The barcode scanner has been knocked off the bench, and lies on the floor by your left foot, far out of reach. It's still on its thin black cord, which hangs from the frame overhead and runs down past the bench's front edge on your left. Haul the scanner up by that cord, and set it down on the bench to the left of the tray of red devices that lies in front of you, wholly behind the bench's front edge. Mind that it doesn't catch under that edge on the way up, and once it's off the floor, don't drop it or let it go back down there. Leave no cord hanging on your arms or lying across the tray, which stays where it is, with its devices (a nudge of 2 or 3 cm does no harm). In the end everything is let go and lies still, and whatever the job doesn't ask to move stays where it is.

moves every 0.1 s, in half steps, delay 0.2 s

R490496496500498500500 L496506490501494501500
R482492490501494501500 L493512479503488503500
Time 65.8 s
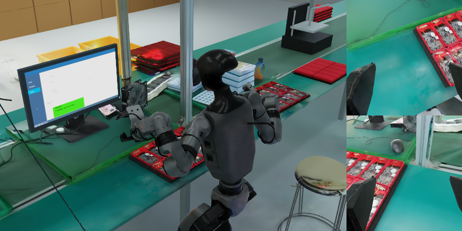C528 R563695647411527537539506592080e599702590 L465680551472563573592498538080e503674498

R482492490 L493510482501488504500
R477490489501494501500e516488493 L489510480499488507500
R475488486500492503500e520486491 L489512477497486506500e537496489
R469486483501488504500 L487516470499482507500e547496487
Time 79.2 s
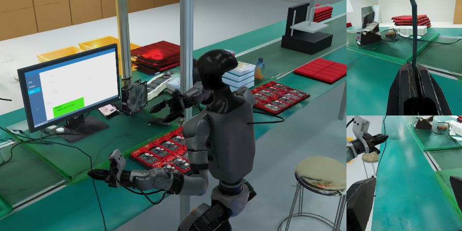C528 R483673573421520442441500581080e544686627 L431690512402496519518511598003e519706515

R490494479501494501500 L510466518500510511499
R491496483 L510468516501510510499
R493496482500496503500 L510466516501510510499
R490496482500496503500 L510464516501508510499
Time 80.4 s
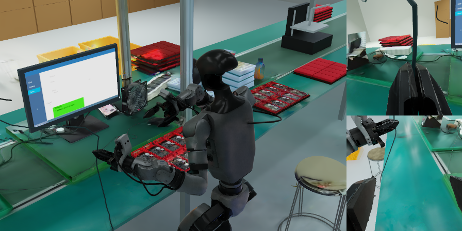C528 R478674566425522438436501577080e538685623 L434675521407483534531516594003e518705513

R490496482 L507470513503508506499
R491496480500496503500 L507470513503508506499
R491494480 L507468513504508507499
R491494480500496503500 L509466514504508507499
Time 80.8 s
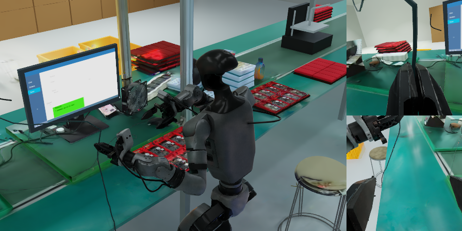C528 R477674563426523436435501576080e536684622 L436670524410479538535517592003e517704512

R491494480 L509470511506508506499
R490494482500496503500 L507470513506506506499
R490494482 L506470511506506506499
R491494480501496501500 L507468513504508507499
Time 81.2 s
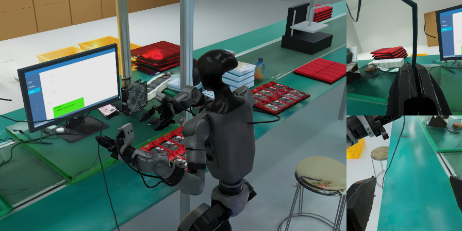C528 R475675560427523435434501575080e534683620 L437665527413476542539518590003e515703511

R491494480 L507468510506508506499
R493494482500496503500 L507470510504506504499
R493496482 L506470511504506504499
R490494482500496503500 L506468511506506506499
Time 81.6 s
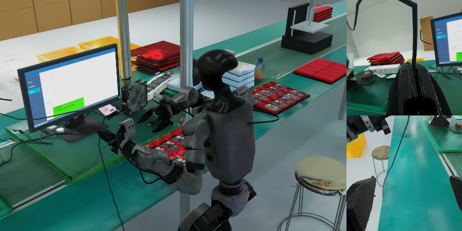C528 R473675558429524434432501574080e532682618 L438660529415472546542518589003e513702510

R490494479 L506466511506508506499
R490494479500496503500 L509466511506508506499
R493496482 L507470510506506506499
R491494483500496503500 L507470510506506506499
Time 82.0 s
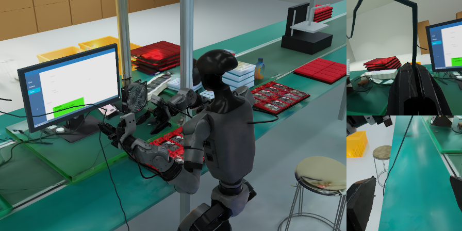C528 R472676555430524433431501573080e531682616 L439655532418470549545519587003e511701509

R491494480 L507468510506508506499
R490494479501496504500 L507466510506508506499
R490494479 L507466510506508506499
R493494482500496503500 L504470507506506506499
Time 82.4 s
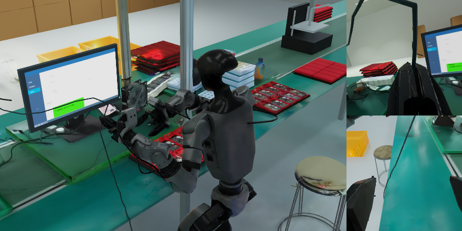C528 R470676553431525433431501572080e529681615 L440651535421467552548520585003e508699509

R493494482 L504470507506506506499
R491494480 L504468507507506507499
R490494479500496503500 L504466507507506507499
R490494479 L504464507507506507499
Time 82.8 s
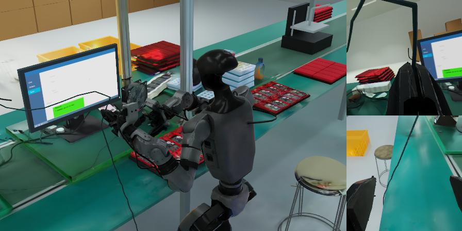C528 R468677551431525432430501571080e528680613 L441646538425464555551521583003e506697508

R493494482 L506468506507506504499
R493494482 L506468506507506504499
R491494480500496503500 L506468506507506504499
R491494477 L504464507506508506499
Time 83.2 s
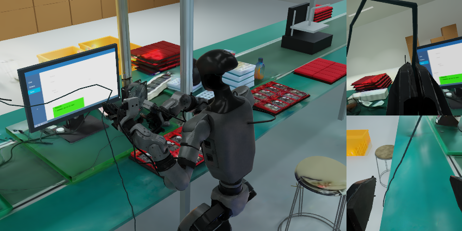C528 R466678548432526431429501571080e527680611 L442641540428461558553522582003e503695508

R491494480 L503466506507508504499
R493494482500496503500 L503468503507506504499
R493494482 L504470504507506504499
R493494479 L506466506508506506499
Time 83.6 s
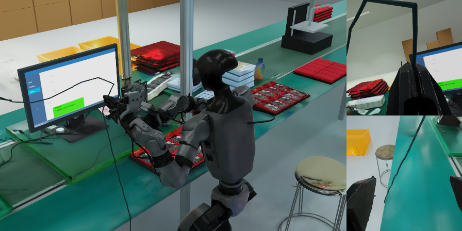C528 R464678546433526431429501570080e526679608 L443636543432458560556523579003e499693508

R491494477500496503500 L504464507508508506499
R491494477 L504464507508508506499
R493494482 L503470506507506504499
R494496480501496501500 L503470506507506504499
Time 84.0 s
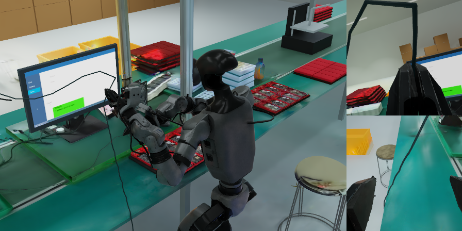C528 R462679544433526430428501569080e525678606 L445631545436454562558524578003e497690508

R493494479 L503468506507508504499
R491496477 L503464508507508504499
R493496479499496501500 L501464507507508504499
R494496480 L503468506507508504499
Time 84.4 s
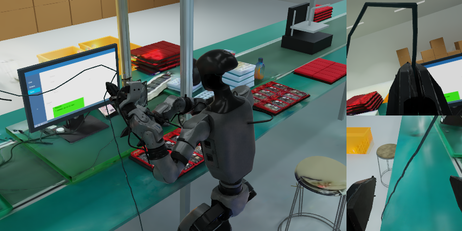C528 R461680541434527430427501569080e523676604 L446626548440452564561525575003e494688508

R494494480 L501470501507506504499
R494494480500496503500 L501470501507506504499
R496494482 L501470501507506504499
R494494483 L501474501508506503499
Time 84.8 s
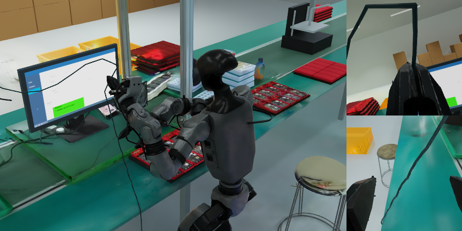C528 R459680539435527429427501568080e523675601 L446622551444450566563527573003e491685509

R497494483 L501476499508504503499
R497494483500496503500 L501476499507504501499
R500494483500494503500 L501476499506504503499
R499494484 L501478499506504503499
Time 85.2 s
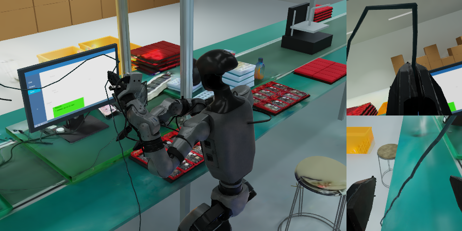C528 R457681537435528429426501567080e522674599 L447618552447448567564527572003e490682509

R499492484 L500480497507504501499
R500492486 L501480496507504501499
R501492484 L500480494507504501499
R500492486 L500480494507504501499
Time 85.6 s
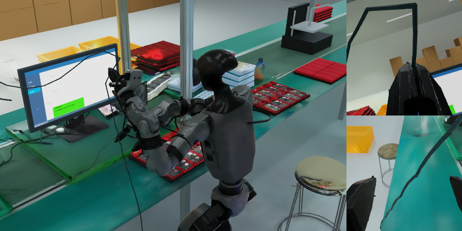C528 R456681536436528428425500567080e522673597 L448616554449447568565528570003e489681509

R500492486 L501480496506504503499
R500492486 L501480496506504503499
R501494484 L500482497506504503499
R501494484499496501500 L500482497507502501499
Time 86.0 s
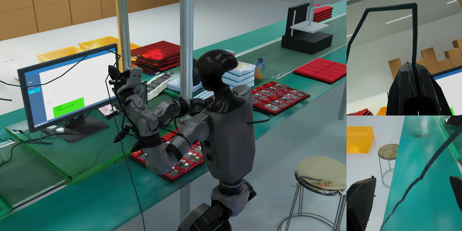C528 R456681535436528428425500567080e521673596 L448614554451447569566529569003e488679509

R501494484 L501480496507502501499
R500494486 L501480496507504501499
R501494487 L500482494507504501499
R503492489 L499486493507502501499
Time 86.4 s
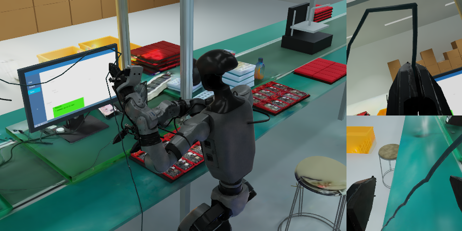C528 R455681534436528428425501566080e521672595 L448613555452446569567529569003e487678510

R506492489 L500488492506502500499
R506492489 L500490492
R506492489 L499490490
R506492489 L500490489
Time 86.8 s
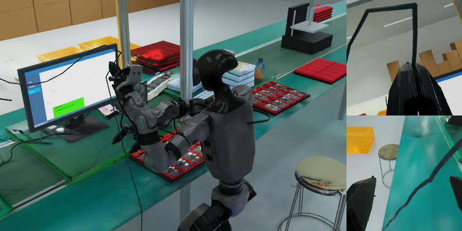C528 R455681534436528428425501567080e521672594 L448612556453445569567529568003e487678510

R506494492 L500492492
R504496496 L501494496
R504496496
hold
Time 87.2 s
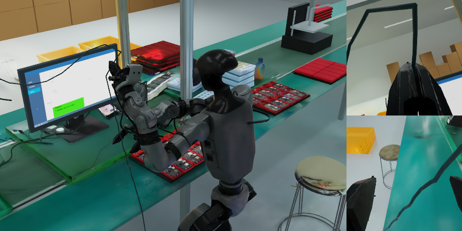C528 R455681533437527427425501566080e521672594 L448611555454444569568528568003e487677510

hold
hold
hold
hold
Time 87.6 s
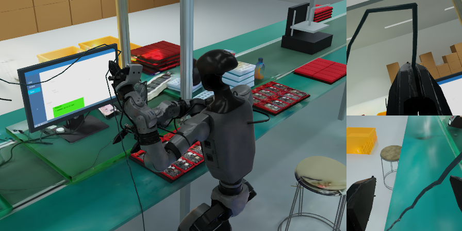C528 R456680532438527427424500565080e521672594 L448611555454444568568527568003e487677510

hold
hold
hold
hold
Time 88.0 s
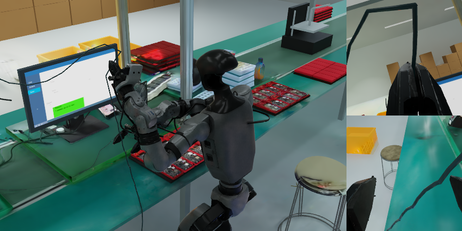C528 R456680532438527427424500565080e521672594 L448611555454444568568527568003e487677510

hold
hold
hold
hold
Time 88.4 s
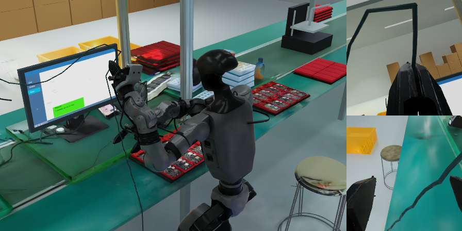C528 R456680532438527427424501565080e521672594 L448611555454444568568527568003e487677510

hold
hold
hold
hold
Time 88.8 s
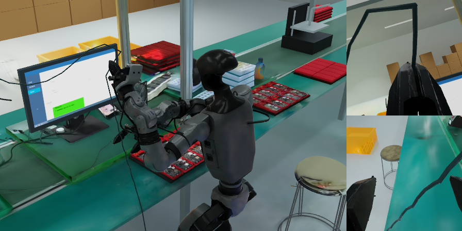C528 R456680532438527427424501565080e521672594 L448611555454444568568527568003e487677510

hold
hold
hold
hold
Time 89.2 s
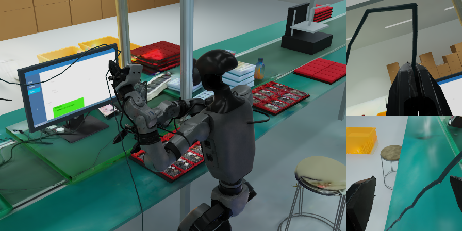C528 R456680532438527427424501565080e521672594 L448611555454444568568527568003e487677510

hold
hold
hold
hold
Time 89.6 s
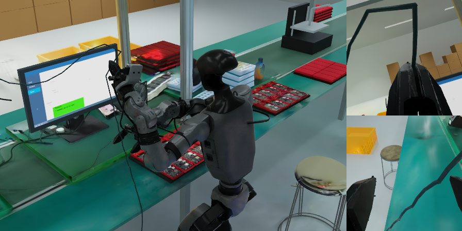C528 R456680532438527427424501565080e521672594 L448611555454444568568527568003e487677510

hold
hold
hold
hold
